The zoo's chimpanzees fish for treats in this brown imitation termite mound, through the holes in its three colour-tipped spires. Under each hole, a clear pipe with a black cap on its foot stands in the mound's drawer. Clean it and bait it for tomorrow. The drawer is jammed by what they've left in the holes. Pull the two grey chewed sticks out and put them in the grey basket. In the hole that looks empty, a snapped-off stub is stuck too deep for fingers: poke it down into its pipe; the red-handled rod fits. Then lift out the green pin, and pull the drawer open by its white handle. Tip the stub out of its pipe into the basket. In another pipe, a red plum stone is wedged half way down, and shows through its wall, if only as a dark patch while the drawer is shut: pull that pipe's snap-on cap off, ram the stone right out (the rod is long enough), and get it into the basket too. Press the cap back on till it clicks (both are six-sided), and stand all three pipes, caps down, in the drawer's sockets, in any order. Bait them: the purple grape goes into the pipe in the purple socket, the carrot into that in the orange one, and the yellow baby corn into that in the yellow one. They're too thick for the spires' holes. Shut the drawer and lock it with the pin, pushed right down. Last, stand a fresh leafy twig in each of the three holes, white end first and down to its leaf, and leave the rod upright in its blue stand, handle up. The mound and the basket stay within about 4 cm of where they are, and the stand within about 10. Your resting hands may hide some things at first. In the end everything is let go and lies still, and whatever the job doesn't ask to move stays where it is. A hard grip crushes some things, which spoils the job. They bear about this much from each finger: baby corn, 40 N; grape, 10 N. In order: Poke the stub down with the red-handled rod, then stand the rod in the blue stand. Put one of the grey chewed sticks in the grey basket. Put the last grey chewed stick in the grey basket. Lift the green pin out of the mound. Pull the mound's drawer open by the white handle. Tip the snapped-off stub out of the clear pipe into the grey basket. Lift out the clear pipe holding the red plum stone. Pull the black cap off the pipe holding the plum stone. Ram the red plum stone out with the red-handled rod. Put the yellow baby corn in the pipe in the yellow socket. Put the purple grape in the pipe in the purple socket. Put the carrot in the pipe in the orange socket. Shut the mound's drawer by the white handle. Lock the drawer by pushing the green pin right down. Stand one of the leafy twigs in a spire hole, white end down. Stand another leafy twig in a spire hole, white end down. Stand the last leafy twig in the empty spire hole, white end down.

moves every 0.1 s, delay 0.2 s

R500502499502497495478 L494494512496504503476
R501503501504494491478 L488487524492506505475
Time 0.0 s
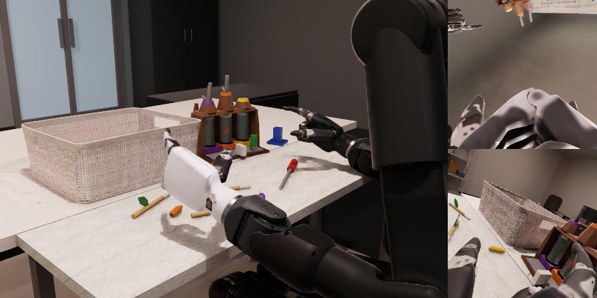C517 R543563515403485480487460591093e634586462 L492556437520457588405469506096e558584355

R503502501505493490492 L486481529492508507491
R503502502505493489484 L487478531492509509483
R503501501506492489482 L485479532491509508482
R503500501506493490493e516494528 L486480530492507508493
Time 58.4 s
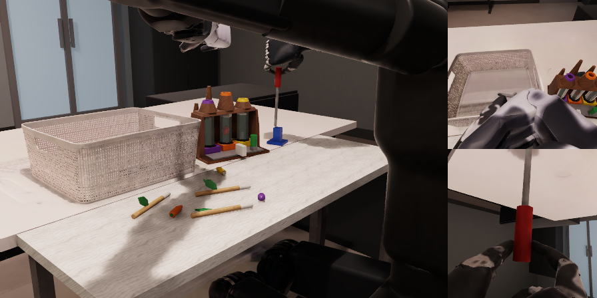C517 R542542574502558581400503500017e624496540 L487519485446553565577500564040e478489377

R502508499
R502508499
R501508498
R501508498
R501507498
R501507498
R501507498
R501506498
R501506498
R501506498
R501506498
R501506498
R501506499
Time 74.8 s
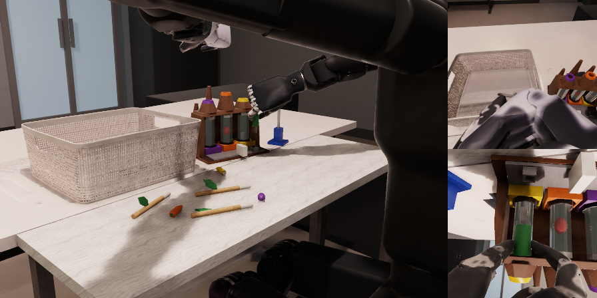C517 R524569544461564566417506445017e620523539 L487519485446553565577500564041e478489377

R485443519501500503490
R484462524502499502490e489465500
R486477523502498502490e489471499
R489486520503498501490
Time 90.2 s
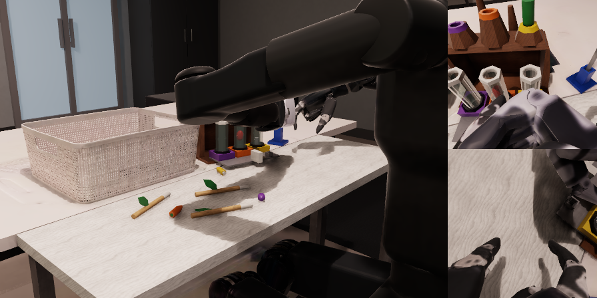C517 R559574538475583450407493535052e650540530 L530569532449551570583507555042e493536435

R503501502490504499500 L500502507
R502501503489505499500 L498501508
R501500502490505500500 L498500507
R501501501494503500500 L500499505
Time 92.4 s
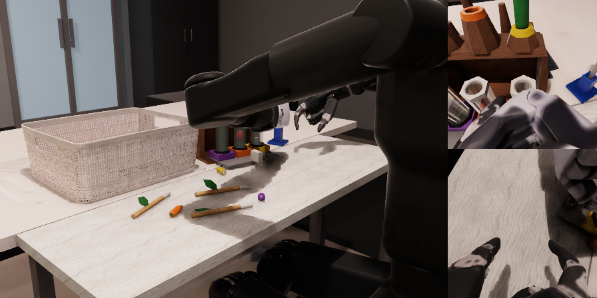C517 R560574539472574439409501542052e650541530 L527571539450552569583505555042e497538438

L498498505
L498498505e503504501
L498497504501500500460e502504500
L499498502501500500460
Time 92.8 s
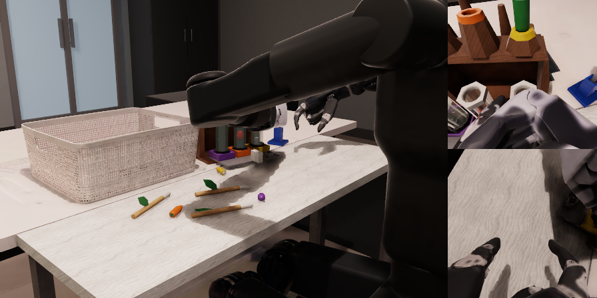C517 R560574539472574439409501542052e650541530 L526571541450552569583506555042e498538439

L500501500500500501479
L500500500500500501478
L500501500500500501478
L500501500
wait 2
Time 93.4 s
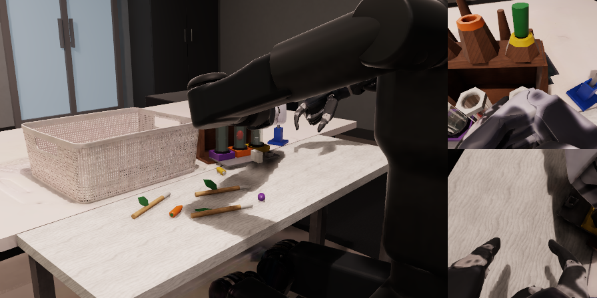C517 R560574539472574439409501542052e650541530 L526570542450551570583505555028e498539439

hold
L499495500
L498490499
L497488499
L498485500
L499483501
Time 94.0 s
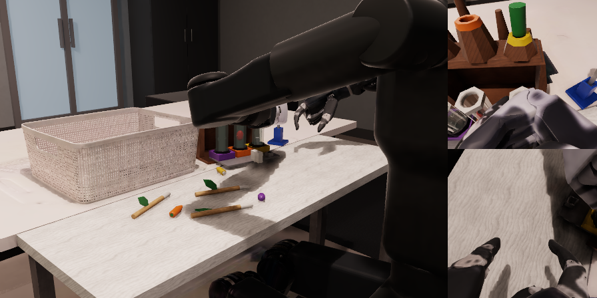C517 R560574539472574439409501542052e650541530 L526570542450552570583506555028e498538440

L499483502
L499483502
L499484501
L498488501
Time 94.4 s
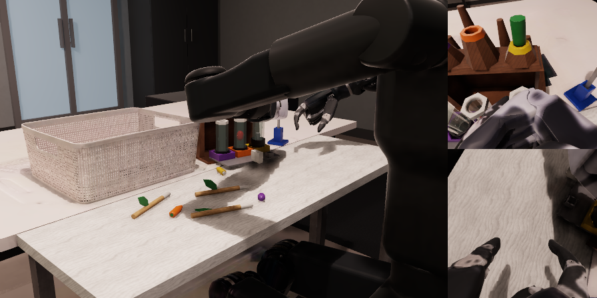C517 R560574539472574439409501542052e650541530 L527566542451552570584506554028e497536440

L498492501
L498495501
L498495500
L498495500
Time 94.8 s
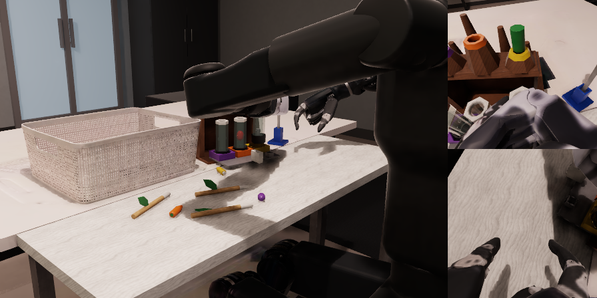C517 R560574539472574439409501542052e650541530 L527564542451552570584506554028e497534440

L498495501
L498496501
L499497500
hold
hold
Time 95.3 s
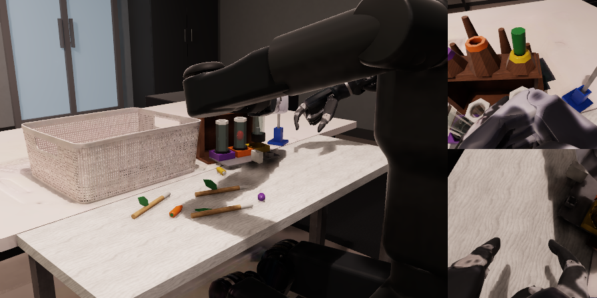C517 R560574539472574439409501542052e650541530 L526563542451552570584506555028e496534440

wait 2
L502479498
L503459496
L503444497502500500490
L502443497502499499490
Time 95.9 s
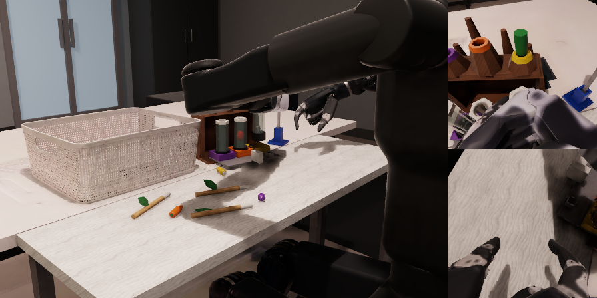C517 R560574539472574439409501542052e650541530 L527560541451554569583506555028e495531440

L498460497501497494490
L495475497500495490490
L491488496499493486490
L490492496499492484490
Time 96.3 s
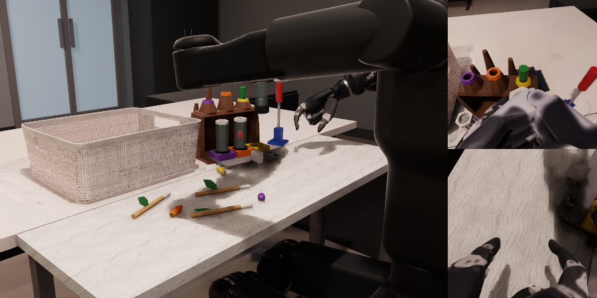C517 R560574539472574439409501542052e650541530 L527542540452556567581500558028e492522439

L489495496499491483490e496505494
L487497495500491482490e496506493
L483498493500491483490
L478499490499491483490
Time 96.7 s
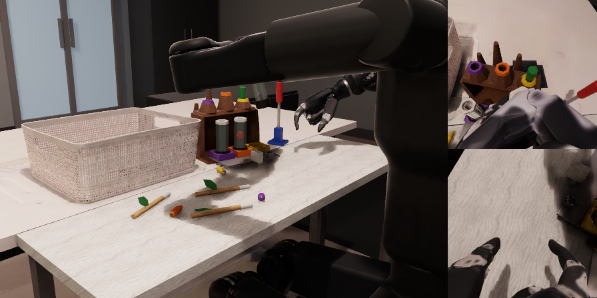C517 R560574539472574439409501542052e650541530 L524539539458567561574486566028e491523438

L473501487499491483490
L470502486499490482490
L466504483499490482490
L464504482499490483490
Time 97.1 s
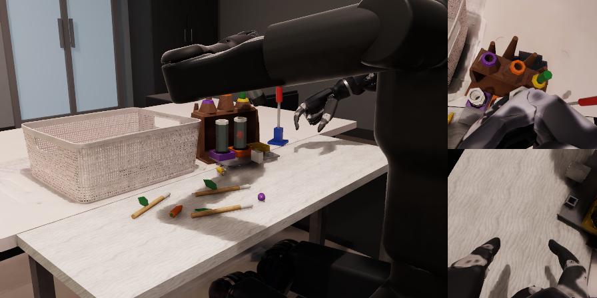C517 R560574539472574439409501542052e650541530 L515538535469577555559470575028e488526432

L475503488499493490490
L475504488499493491490
L472504485499493487490
L473504487500493489490
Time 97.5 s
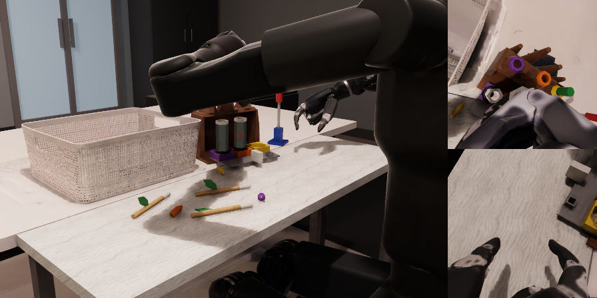C517 R560574539472574439409501542052e650541530 L504539529478584550543462582028e485530425

L468504485500493489490
L468506483499493487490
L471504485500494490490
L469504484500493490490
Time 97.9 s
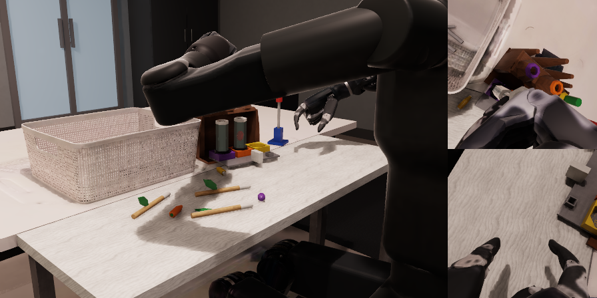C517 R560574539472574439409501542052e650541530 L495540524489587548529457585028e483531419

L468505483500493487490
L471504484500494489490
L469505484499493489490
L468506483499493488490
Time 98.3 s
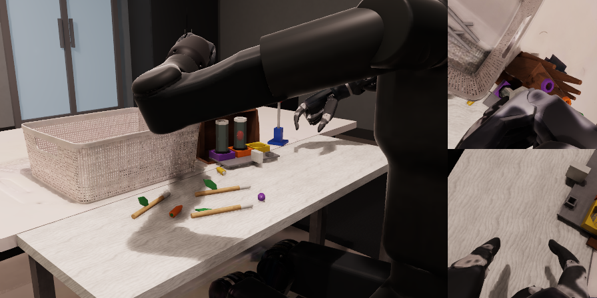C517 R560574539472574439409501542052e650541530 L484541518499588547514454588028e481533412

L472506485499493490490
L469507483499493489490
L468508482498492486490
L472507485499493490490
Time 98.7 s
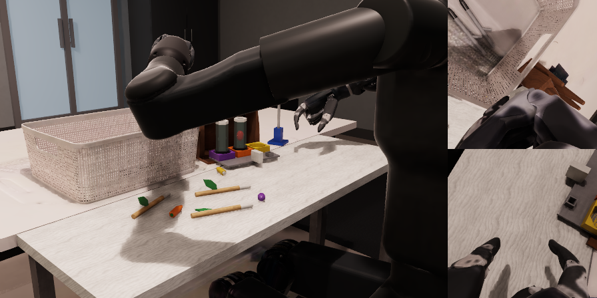C517 R560574539472574439409501542052e650541530 L473543512509588546499454589028e480533406

L471508484499492489490
L471512483498492485490
L478510488498494490490
L481511489499494490490
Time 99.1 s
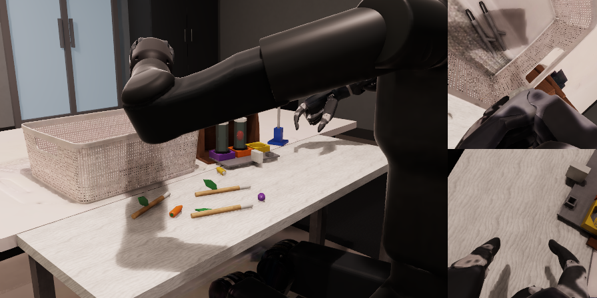C517 R560574539472574439409501542052e650541530 L464545507518587546485456589028e479534403

L486513491500494485490
L488514493500494482490
L491514495501495481490
L495513497502496481490
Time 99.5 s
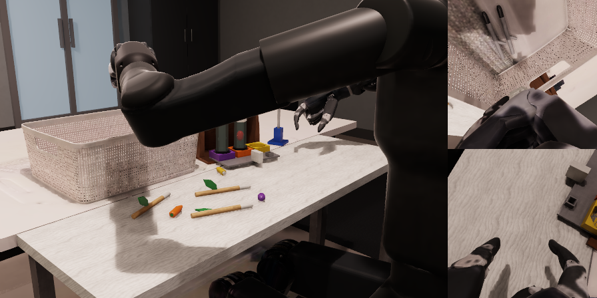C517 R560574539472574439409501542052e650541530 L455548502531582547468462587028e479535401

L497513498503496481490
L498513499503496481490
L498513499503497480490
L499513499503497480490
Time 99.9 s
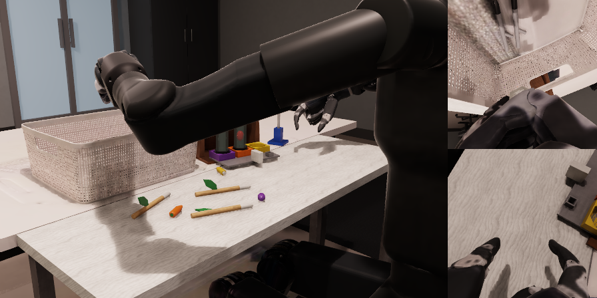C517 R560574539472574439409501542052e650541530 L453552500548570552453470583028e480537401

L499512499503496481490
L499512499502496481490e503506503
L499513499502497480490e503505504
L498513499502497482490
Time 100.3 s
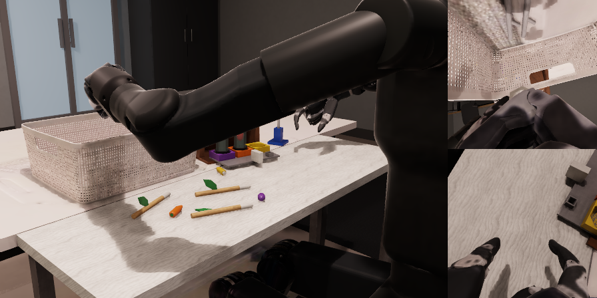C517 R560574539472574439409501542052e650541530 L452556499563552558443480580028e482541403

L498512499502496483490
L500509500502497487490
L500509500502498487490
L500510500502497484490
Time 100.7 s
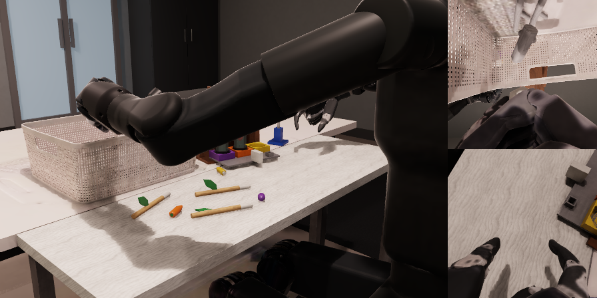C517 R560574539472574439409501542052e650541530 L451559498570534562436492577028e483542404

L499509500501497488490
L500507500500499494490
L501504501
L501501501
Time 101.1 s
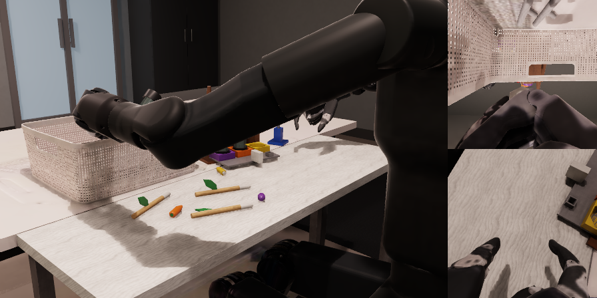C517 R560574539472574439409501542052e650541530 L451561498573522565433500574028e484544406

L501500501
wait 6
L500496501499501509490
L500491501498502517490
L501488502498504521490
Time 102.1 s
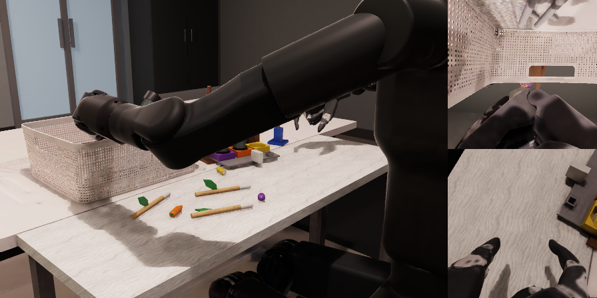C517 R560574539472574439409501542053e650541530 L451562498573522565433501575028e484544406

L499487500497504522490
L498487500497503522490
L500487500497503522490
L500489501497503522490
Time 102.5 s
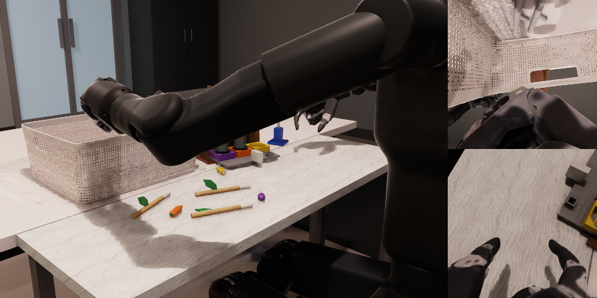C517 R560574539472574439409501542053e650541530 L452559500568542560439488578028e483542404

L500489500497503522490
L500489501497503521490
L501488501497504521490
L501488501497504521490
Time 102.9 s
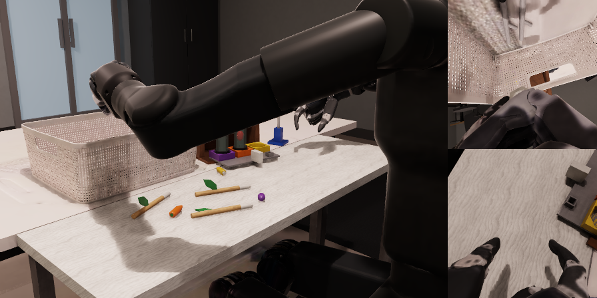C517 R560574539472574439409501542053e650541530 L453555500555563554449474582028e481538402

L502487502498504521490
L504487503499504520490
L507487504499504520490
L514486508500506520490
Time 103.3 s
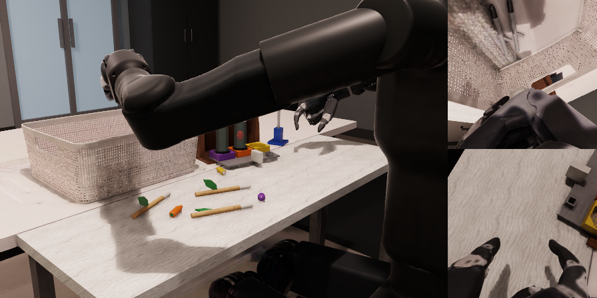C517 R560574539472574439409501542053e650541530 L455552501539579548463466586028e479535401

L520484512501508520490
L527483516502509519490
L530482518502510519490
L520488511502506512490e498490505
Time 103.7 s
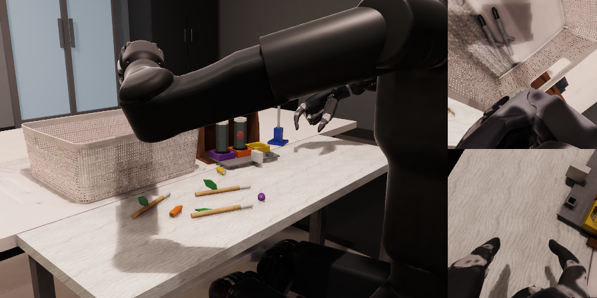C517 R560574539472574439409501542053e650541530 L460547504520587545480459589028e479532401

L521489512502507512490e498490506
L524489514502508516490
L531487517502510519490
L535487519503510518490
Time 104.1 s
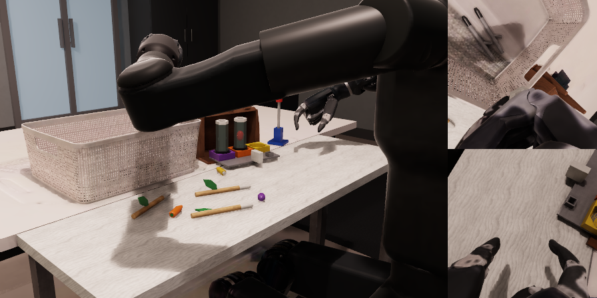C517 R560574539472574439409501542053e650541530 L468543509507589544497456590028e478529404

L536489519503510518490
L536490519502511519490
L537491519502511519490
L537491519502511519490
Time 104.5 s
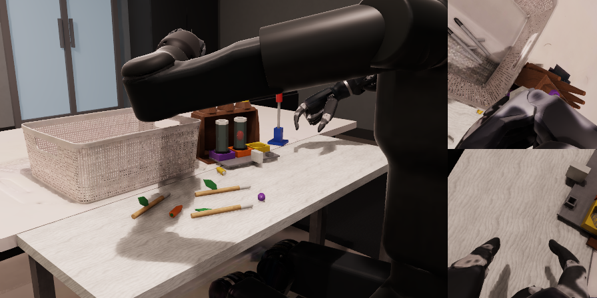C517 R560574539472574439409501542053e650541530 L480539515491588546520456588028e479527409

L525495512502508511490
L525496512501507511490
L528496515501508516490
L534496517502510519490
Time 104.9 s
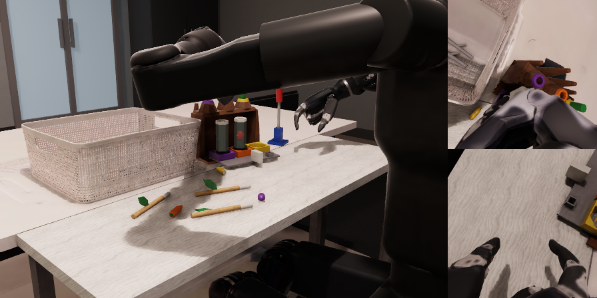C517 R560574539472574439409501542053e650541530 L492537522479584550538460583028e480525416

L539497518502512519490
L536499518501511519490
L534500518501511519490
L533501518502511519490
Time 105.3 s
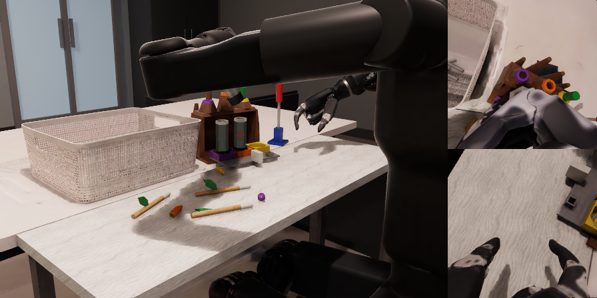C517 R560574539472574439409501542053e650541530 L502536528465577554556471578028e482522423

L532503517502511519490
L531507516501511518490
L530510516501511518490
L528513516501511518490
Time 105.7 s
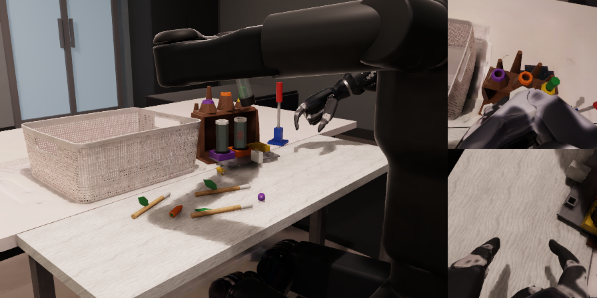C517 R560574539472574439409501542053e650541530 L515537534455565561572486568028e486519431

L527515515501510517490
L518525511501507512490
L510533507501504506490
L503527503
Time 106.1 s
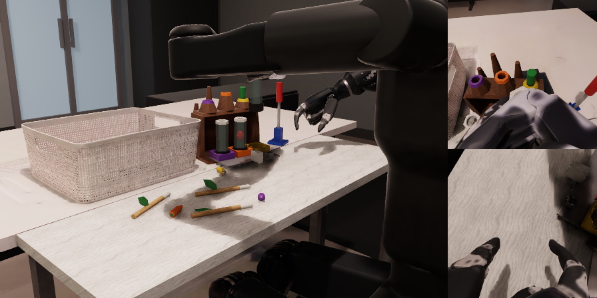C517 R560574539472574439409501542053e650541530 L525542540450553568582503557028e491519438

L499527501e504510502
L499524502e504510502
L499523502
L499521501
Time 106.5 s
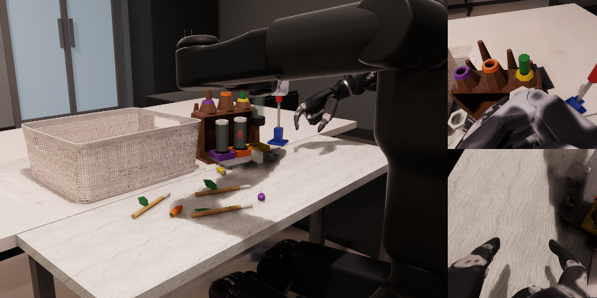C517 R560574539472574439409501542053e650541530 L526552541450552569583505556028e493523440

L500514500
L500511500
L501509501
L501510501
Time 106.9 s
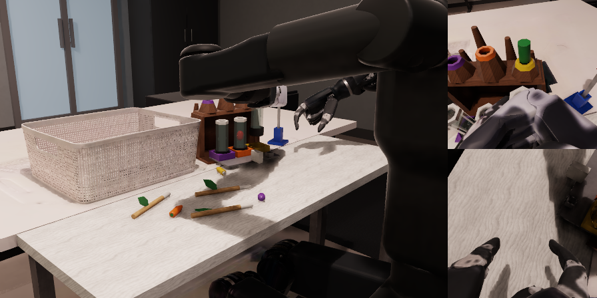C517 R560574539472574439409501542053e650541530 L525559542450552569583506556028e495527441

L501510500
L501506500
L500506500
L501507500e502511497
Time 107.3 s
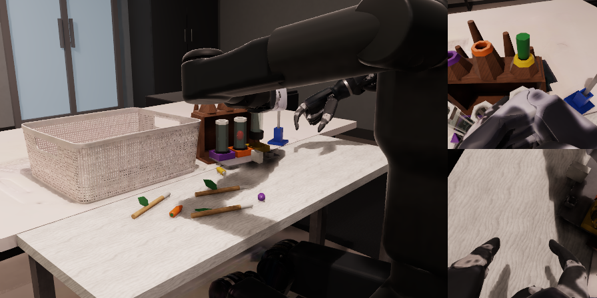C517 R560574539472574439409501542053e650541530 L525561542450552569583506556028e495529441

L501507500e502512497
L501506499
L500503499
hold
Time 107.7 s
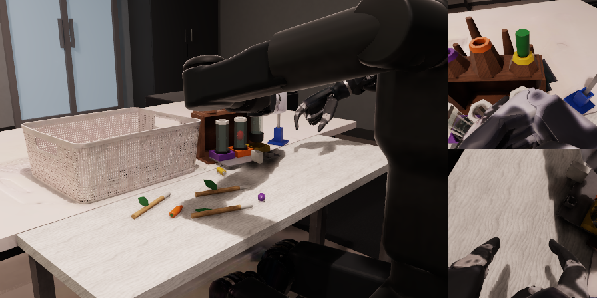C517 R560574539472574439409501542053e650541530 L525563542450552570583505556028e496531441

hold
hold
hold
hold
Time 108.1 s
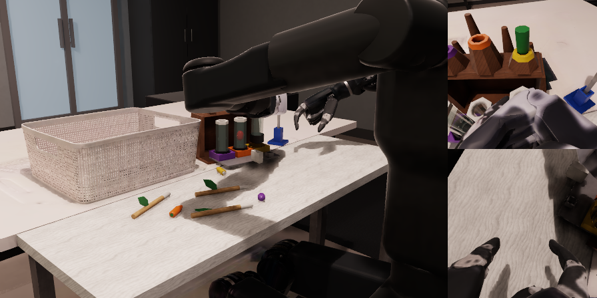C517 R560574539472574439409501542053e650541530 L526563542450552570583505556028e496532440

hold
L501501500499500499490
L501502500
L501502500
L501503500499500498490
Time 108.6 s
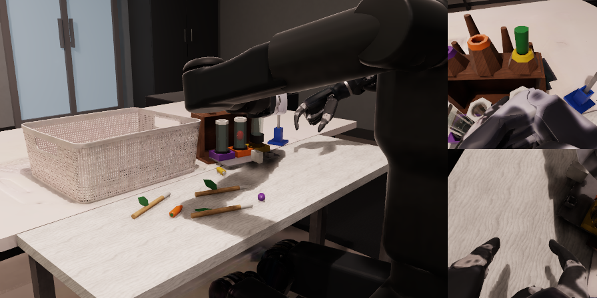C517 R560574539472574439409501542053e650541530 L526563542450551570583505555028e496532440

L501505500
L501508500
L502507499
L502507499
